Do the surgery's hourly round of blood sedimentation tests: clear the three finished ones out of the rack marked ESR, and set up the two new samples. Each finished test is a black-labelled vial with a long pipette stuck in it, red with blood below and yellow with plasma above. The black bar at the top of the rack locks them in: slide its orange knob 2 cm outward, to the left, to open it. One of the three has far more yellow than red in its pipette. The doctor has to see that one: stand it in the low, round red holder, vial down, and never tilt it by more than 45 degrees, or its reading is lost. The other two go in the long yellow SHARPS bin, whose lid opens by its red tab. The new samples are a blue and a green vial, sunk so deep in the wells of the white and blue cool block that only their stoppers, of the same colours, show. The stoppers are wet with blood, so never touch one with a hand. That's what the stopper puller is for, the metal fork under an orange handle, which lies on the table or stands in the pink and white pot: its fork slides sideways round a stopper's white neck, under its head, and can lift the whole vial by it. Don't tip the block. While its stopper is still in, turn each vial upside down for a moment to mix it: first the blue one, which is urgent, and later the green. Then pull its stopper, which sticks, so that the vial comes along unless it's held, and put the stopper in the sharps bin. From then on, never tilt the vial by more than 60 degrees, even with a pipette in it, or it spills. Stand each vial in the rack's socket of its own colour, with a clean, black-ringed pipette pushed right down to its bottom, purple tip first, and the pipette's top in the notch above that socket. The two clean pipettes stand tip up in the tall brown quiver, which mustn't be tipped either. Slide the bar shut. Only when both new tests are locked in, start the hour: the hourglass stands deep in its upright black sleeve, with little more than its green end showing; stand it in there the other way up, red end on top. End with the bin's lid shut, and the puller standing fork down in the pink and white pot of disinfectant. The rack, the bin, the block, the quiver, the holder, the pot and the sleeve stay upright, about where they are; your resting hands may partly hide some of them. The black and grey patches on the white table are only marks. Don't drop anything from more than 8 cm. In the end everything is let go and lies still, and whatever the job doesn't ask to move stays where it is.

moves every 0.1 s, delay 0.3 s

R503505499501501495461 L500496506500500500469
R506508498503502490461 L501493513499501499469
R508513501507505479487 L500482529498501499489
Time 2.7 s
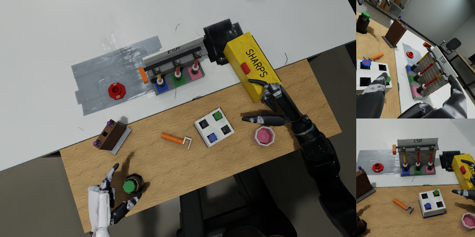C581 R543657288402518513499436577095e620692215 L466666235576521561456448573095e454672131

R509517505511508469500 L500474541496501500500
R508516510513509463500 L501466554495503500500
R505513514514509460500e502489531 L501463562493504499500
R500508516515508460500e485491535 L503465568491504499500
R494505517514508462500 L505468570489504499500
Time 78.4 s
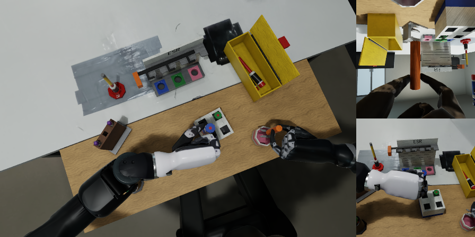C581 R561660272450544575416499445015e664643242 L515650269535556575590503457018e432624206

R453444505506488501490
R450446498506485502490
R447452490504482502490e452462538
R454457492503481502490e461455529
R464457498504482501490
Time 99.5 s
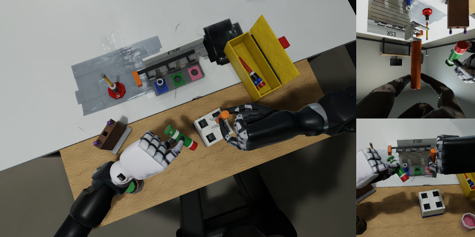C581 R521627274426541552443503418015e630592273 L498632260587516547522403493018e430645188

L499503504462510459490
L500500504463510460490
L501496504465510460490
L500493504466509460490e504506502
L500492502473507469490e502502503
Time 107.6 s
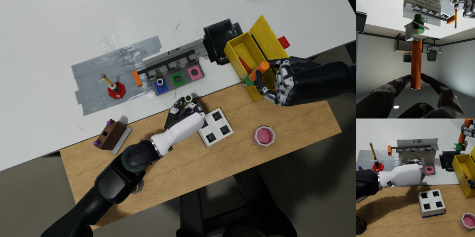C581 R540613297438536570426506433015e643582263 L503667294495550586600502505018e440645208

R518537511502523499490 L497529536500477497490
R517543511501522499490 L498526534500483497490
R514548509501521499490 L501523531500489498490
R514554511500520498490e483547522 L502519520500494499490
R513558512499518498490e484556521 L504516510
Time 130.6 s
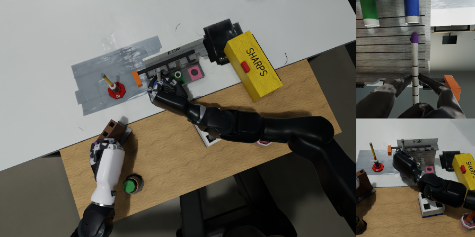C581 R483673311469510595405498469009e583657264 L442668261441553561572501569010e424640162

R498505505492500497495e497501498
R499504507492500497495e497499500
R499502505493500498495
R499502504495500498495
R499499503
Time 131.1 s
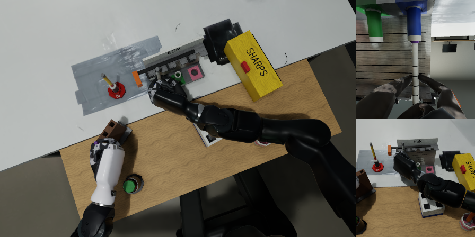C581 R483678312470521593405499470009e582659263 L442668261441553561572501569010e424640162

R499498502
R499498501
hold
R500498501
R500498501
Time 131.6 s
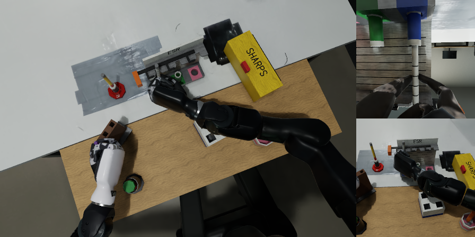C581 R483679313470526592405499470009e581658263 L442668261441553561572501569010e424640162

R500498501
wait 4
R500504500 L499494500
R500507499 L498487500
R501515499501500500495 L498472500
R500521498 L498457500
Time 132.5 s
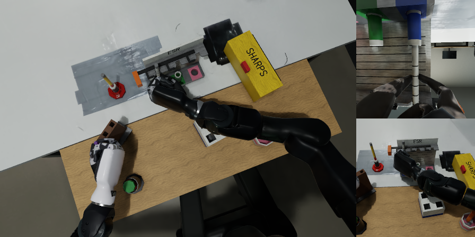C581 R483679313470526592405499469009e581658263 L442668261441553561572500569010e424639162

R501526497 L498446501502499503494
R502527497 L498444501502500503494
R502523497 L499442502503500502494
R502519497 L498442501503500502494
R502514498 L499447501503500502494
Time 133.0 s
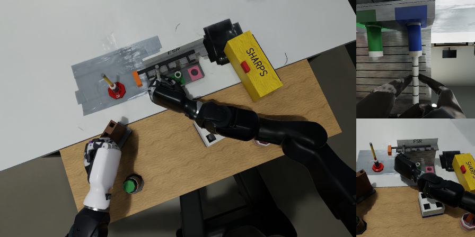C581 R483685314470525592405498469009e580660261 L443652261442556559572501569010e421630163

R502512498 L498451501503500503494
R502509498e500509493 L502464502502500499494
R502508498e500509493 L504472502502500495494
R502507497 L513490504501500482494
R502507497 L519503506500499471494
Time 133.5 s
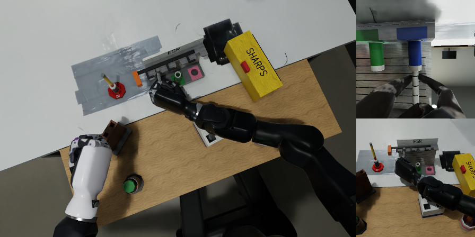C581 R483689313470524592405499469009e579663259 L443631261442556560572500570010e420619164

R502507497 L522509508500500460494
R501507498 L523511508499501452494
R501506498 L518510506498500451494
R502505499 L515511505498499451494
R501505499 L513512505498498450494
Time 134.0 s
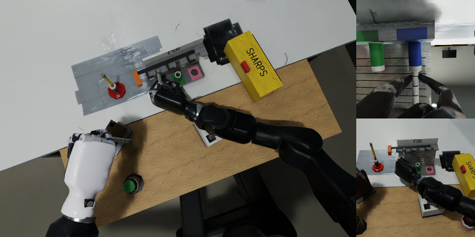C581 R483689313470524592405498469009e579664258 L454631263484579559561461569010e420623166

R501505499 L513514505497499450494
R501504499 L513514505497499450494
R501504499 L513513505497499450494e523560503
R501504499e500506495 L514514505497499450494e529564505
R501504499e500506495 L515514505498499448494
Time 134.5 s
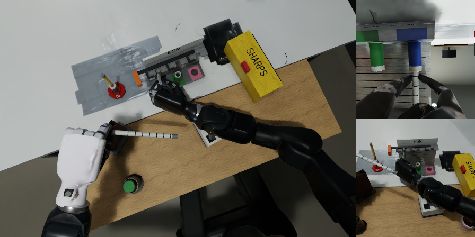C581 R483689313470524592405498469009e579665258 L464634266554564555508431572010e425640167

R501504499 L517515505498499448494
R501503499 L518515505497499448494
R500503499 L521515505497500450494
R500503499 L522513505498500451494e549544504
R501503499 L523513505498500459494e542532503
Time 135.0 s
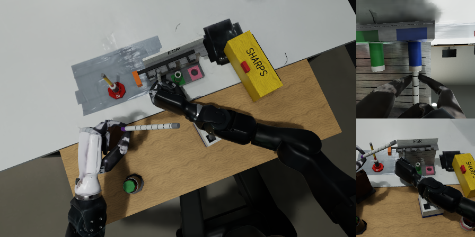C581 R483689313470524592405498469009e579665257 L472638268585500553453455576010e441667170

R501503499 L524514504498500468494
R501503499 L519510503499501479494
R500503499 L515507503500501487494e510506501
R501503499 L506503502500500494494e497498500
R500503499 L502502501
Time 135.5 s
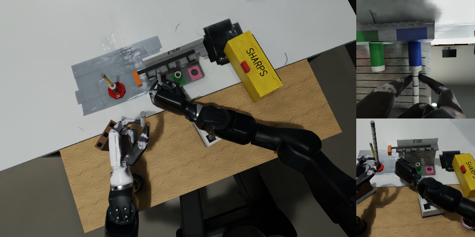C581 R483689313470524592405498469009e579665257 L481643271568450554436495577010e459684172

R500503499
R501503499
R500503499 L498500500
R500503499 L498500500
R501503499
R500503499
R500503499
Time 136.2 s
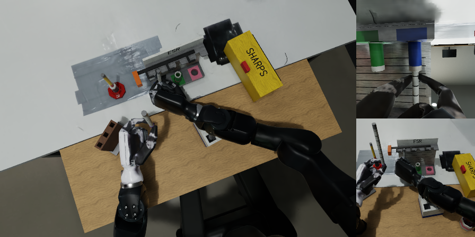C581 R483689313470524592405498469009e579666257 L483643271565447554436499577010e462685172

R500503499
R500503499
R500503499
R501503499
R500503499499500499527
R501503499499500499527
R500502500500500499515
R498491503502500502505
R496487503502500503500
R497489502
R497490502
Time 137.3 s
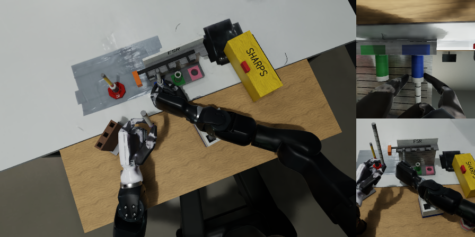C581 R484694312471528591405501469025e579667256 L483643271565447554436499577010e461685172

R501489496
R504487491
R509480482
R514477479
R520468476500497499500
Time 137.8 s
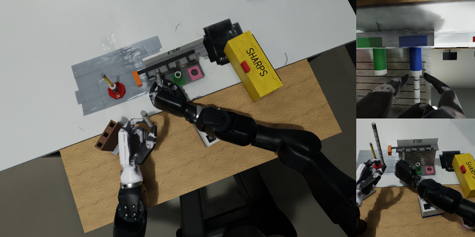C581 R483688310470526592405498470026e581666257 L483643271565447554436499577010e461685172

R524462476500495499500
R528457471500492499500
R530456465500489499500
R528454460501486499500e538462528
R526454459502484499500e534451532
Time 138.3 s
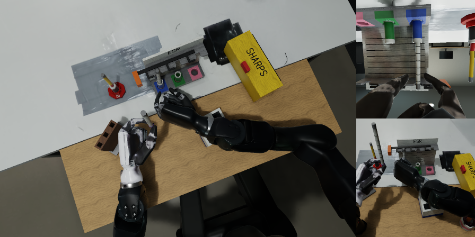C581 R491673297465528589407499464026e592662262 L483643271565447554436499577010e461685172

R518449460504481498500
R511446459503479498500
R493445467502479498500e499435524
R479442477502481500500e486427523
R470447494504487501500
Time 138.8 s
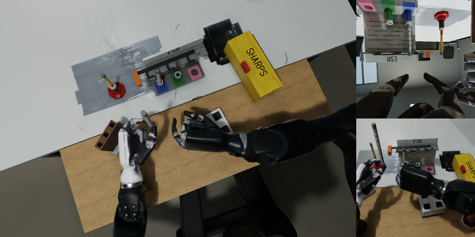C581 R500653273440533573422500437026e603645273 L483643271565447554436499577010e461685172

R467455503504492501500
R474471504502496500500
R482483501e485466502
R491492500e493474502
R497496502
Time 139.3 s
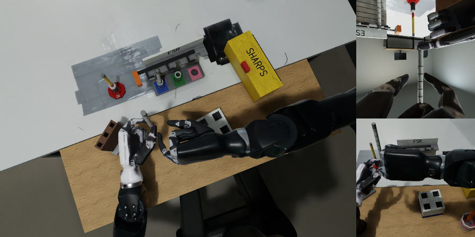C581 R488632268426532559438500422026e597624279 L483643271565447554436499577010e461685172

R500498502
hold
R501500501
R501501501
hold
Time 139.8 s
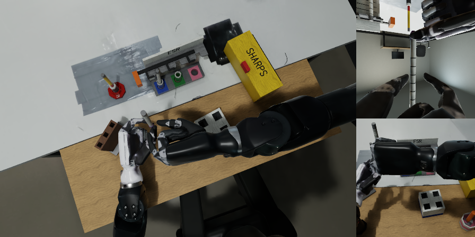C581 R485630267425531558439501421026e594617280 L483643271565447554436499577010e461685172

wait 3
R498501503
R495502505
R490503509501500500500
R486505511e490491499
R488504507e491489499
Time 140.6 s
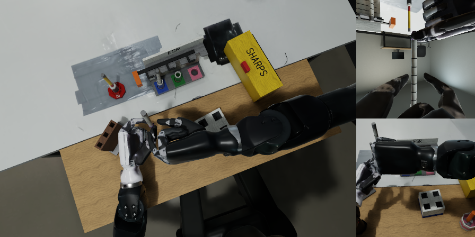C581 R485630269425532558438500421026e594616280 L483643271565447554436499577010e461685172

R493500503
R496498499501499501471
R497499498500499501471
R498501498500500500494
R499501498500500500494
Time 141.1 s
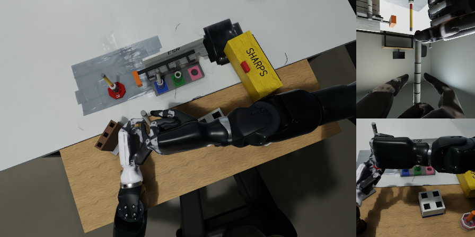C581 R481632273425531559438501421010e592614280 L483643271566447553436499577010e461685172

R499501497500499500494
R499501498
hold
R499500498
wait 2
L500500500500500500527
L500500500500500500527
L500500500500500500516
L500500500500500500505
hold
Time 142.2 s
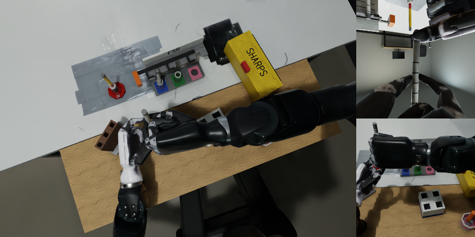C581 R480632272425531559438501421010e591614280 L482644271565447554436499577024e461685172

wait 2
L496503496
L491506492
R501501502 L484509490499500501500e478488482
R502503504500501500494 L479511490497500502500e471483479
R507512514500504500494 L481508500494499509500
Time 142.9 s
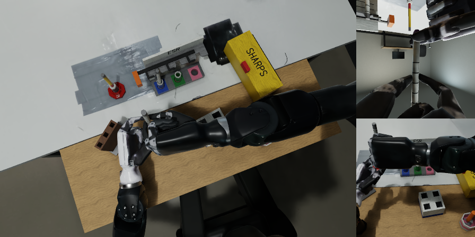C581 R480632272425531559438501421010e591615280 L481643270565446553436498577025e459683171

R511521524501506500494e512507501 L486503511493499514500
R518536539500513499494e515516501 L491496516492499518478e462466516
R522544550500520498494 L493492517492499522478e457457520
R524549552499524499494 L495491517491501524492
R524552548498525499494 L496491517491501524500
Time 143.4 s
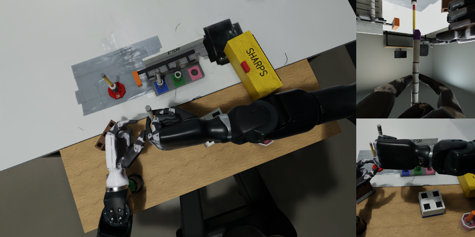C581 R483637279429529564433502426010e594618279 L474647271571461559435496576018e447673170

R523554545498524499494 L496492518491500524500e457424528
R521552543498522499494 L494493518491500525500
R517545535498516499494 L492494522492500525500
R514537529498510499494 L492496525492500525500e488422539
R510525520499506500494e503525492 L493503531494501520500e500447539
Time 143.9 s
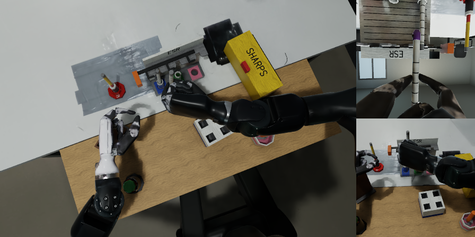C581 R495658305462529588409502459010e597631278 L473648279579502562439487578006e430648182

R507517514499504500494e503522493 L494506536497502516500
R504513504 L494516536499501508500
R502508501 L496527532
R500503499 L494528524e511504521
L494527518e510501518
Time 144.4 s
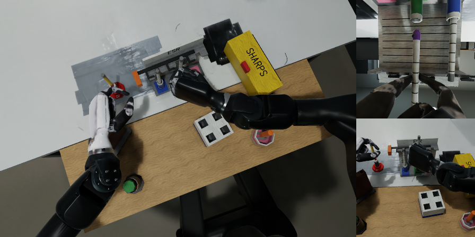C581 R499669315471530591405502469010e598640275 L468652294573531561444476580006e427626197

L496517513
Re501508497 L498508510
Re501508497 L502504505
R500503500 L502503501
R500502500 L502501500
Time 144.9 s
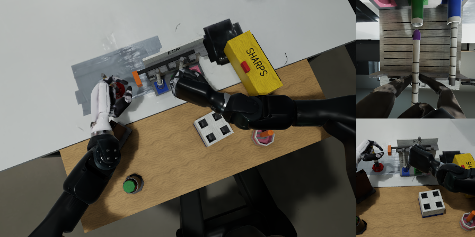C581 R499669314471530591405503469010e598642275 L465663302573531561444477579006e431629204

L502501500
L502501500
L502501500
hold
hold
hold
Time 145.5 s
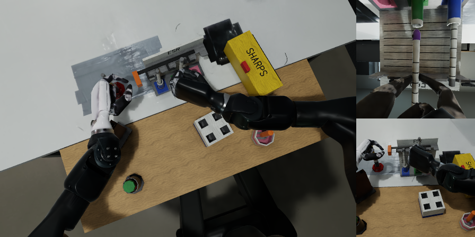C581 R499670314472531591405502469010e598643274 L465663303573531561444477580006e432629205

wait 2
R500501501502500500494
R500501501503499500494
R500502502505500502494
R500502504508500503494
R499506503508500503494
R499507502508500503494e499522490
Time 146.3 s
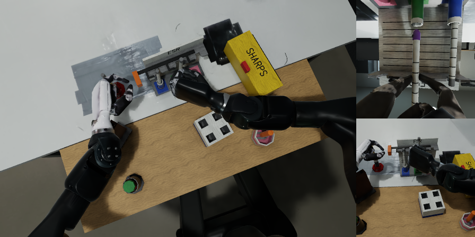C581 R499669315471526592405503469010e598645274 L466663303574531560444477580006e432629205

R499509502505500502494e499523489
R500514501501501501494
R501515502499501500494
R500513502498500500494
R499509503496500499494
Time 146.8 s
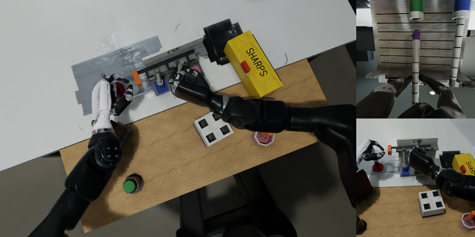C581 R498671317470514594405503469010e597651271 L466663303574531560444477580006e432629205

R498506504494501498494e496504497
R497504505492500497494e495501499
R497504505490500497494
R498504506492501497494
R498502505496500498494
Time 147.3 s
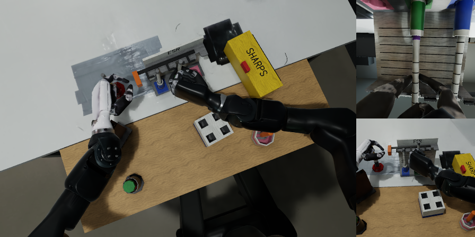C581 R498675318470522593405503469010e596653270 L466663303574531560444477580006e432629205

R498500503
R500499502
hold
hold
hold
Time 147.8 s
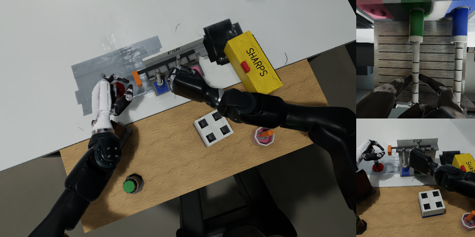C581 R497678319471531591405503468010e595652270 L466663303574531560444477580006e432629205

R500503500
R500506500
R500513500
R500519500
R502524499
R503526499
R504525499
R504524498499501497494
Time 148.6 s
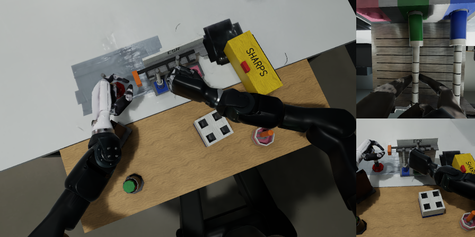C581 R497680320470529591405501468010e594654269 L466663303574531560444477580006e432629205

R502515499
R502511499
R502508500
R502506500
R502505500
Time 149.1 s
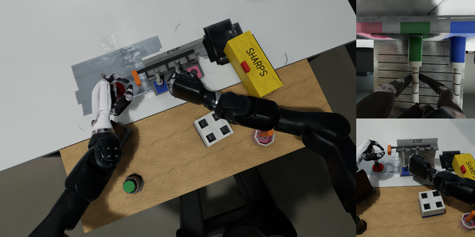C581 R497688320471531590405503468010e593657267 L466663303574531560444477580006e432629205

R503505500
R503505500
R502505500
R502504500
R502504500
R501504499
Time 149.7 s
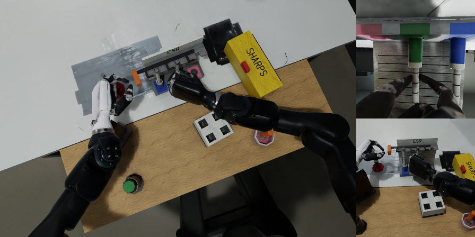C581 R497688320471530591405503468010e592657267 L466663303574531560444477580005e432629205

R501504499
R502504499
R501503499
R501503500
R501503500
R501503500
R501502500
R501503500
R501503500
R501502500
R501502500
R501502500
R501503499 L501500502
R501502500 L502500504
R501502499 L506500507
R501502499 L510499509
R501502499500500500526 L514499509e508492515
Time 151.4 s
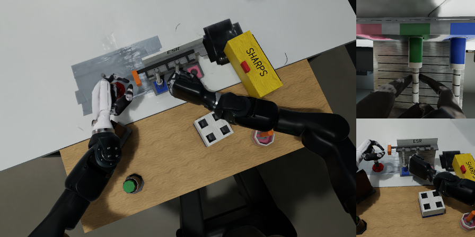C581 R497688320470530591405503468010e592657267 L466663303574531560444477580005e432629206

R500502499500500500526 L516499508e508490515
R502499494499500500515 L514497506
R500485492500500502505 L512496505
R500477485 L505497503
R500471479501499503500 L502498502
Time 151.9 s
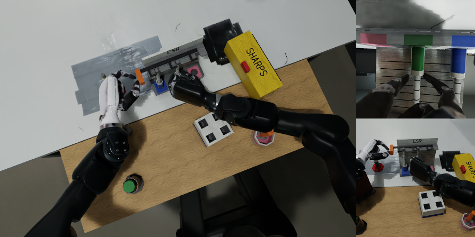C581 R499692319472532590405506469025e594658266 L471664306574531560444478580005e435628210

R490472467502495504500 L498497500e500489503
R481476459502492505500 L495497498e498486501
R473477447501486505500 L494489491
R468475438500481505500 L494482485
R466472433500477505500 L490476481502501504500
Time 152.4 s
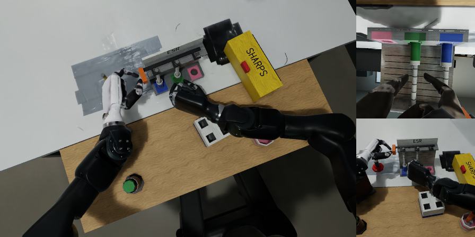C581 R498687306470533589406506466026e597658267 L472664307574531560444478580005e435625211

R467471433500475505500 L486474479505502507500
R467470435500474505529 L480476479512507518500
R467471436501473505529 L476480479517512527500e487480476
R466475437501473505515 L479487481519514532500e490485481
R466479438500474504505 L484489485521515535500
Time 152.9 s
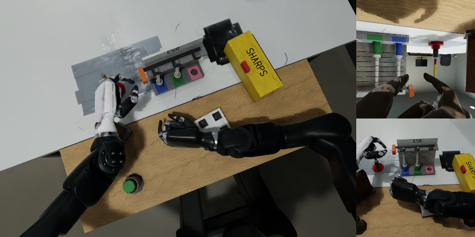C581 R485683275439535571425503434040e593657266 L469654298574536557455463581005e430618205

R466484437501477503500 L491492488521515535500
R467487438502480503500 L494495490521515535500
R470490444501485504500 L498496493522515535540
R474493453500490505500 L501498495522515536540
R481493468500494504500e477497492 L503496497522515536533e500504500
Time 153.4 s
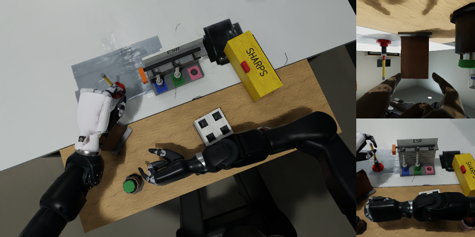C581 R472682244416536541457502410052e582655266 L466650289561557555516423562005e427613199

R486491478500496504500e483494496 L506492498523516535519e500504500
R491490489501498504500 L505490498524516533510
R493485497500499504500 L506494496523516534505
R494484499500499504500 L506493496522515535500
R494485500501499504500 L507490495522515534500e499494497
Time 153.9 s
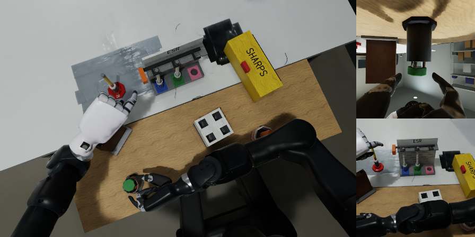C581 R466685230413536533466502406052e572656262 L467649286538565566578439515050e427612199

R495485500501500504500 L506489495519513528500e497498493
R495485499500499504500 L502487496516509521500
R496488499500499503500 L500494494509505515500
R497492500 L500495494505503508500
R498495500 L499495497503502504500e497504493
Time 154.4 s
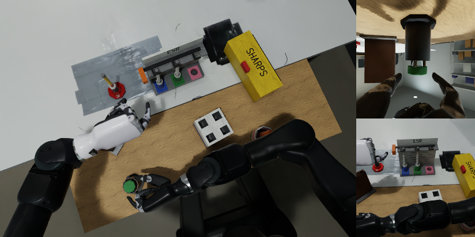C581 R465684231412535533466502406052e572655262 L470648283523555580597492478051e428610200

R499498499 L498498499e497507494
L498498500
L498501499
L497501499
L497501499
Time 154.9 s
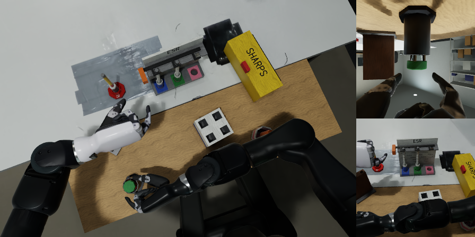C581 R465682231412534533466502406052e571654262 L471646283522553582597501474051e427609198

hold
hold
hold
hold
R499504500
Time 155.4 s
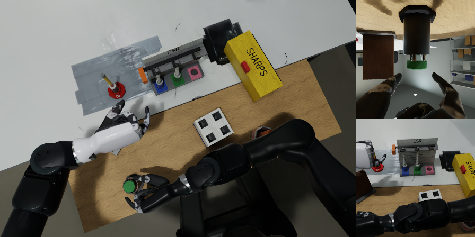C581 R465682230412534533466502406052e571655262 L470646282521553582597501475051e427609198

R497508500
R494514500
R491519502500501500500
R494517500
R498511498
R500505498499500500464
R501504499500500500464
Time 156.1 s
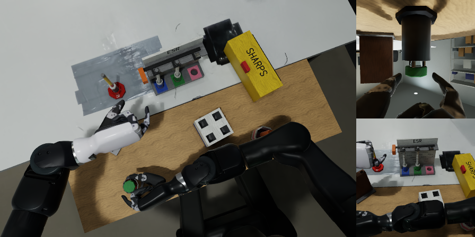C581 R461686231411532534465501406052e569656260 L470646282521553582597501475051e427609198

R501504499500500499486
R501504499500500499490
R501503499500499499490
R501503500500500499490
R501503500
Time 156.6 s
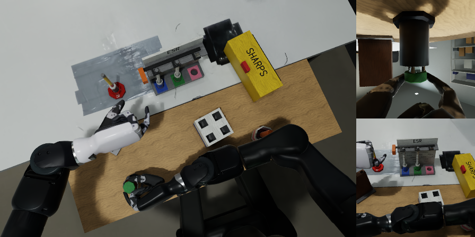C581 R461686231411532533465500406033e569657259 L470646282521553582597501475051e427609198

R501502499
R501502499
R501502499
R501502499
hold
hold
R501502500
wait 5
R501497500 L501495497
R501493500 L501491494
R501485501 L502480486
R500477502 L504470480501501500500e492489476
R498468503 L505464472502503500500e491488470
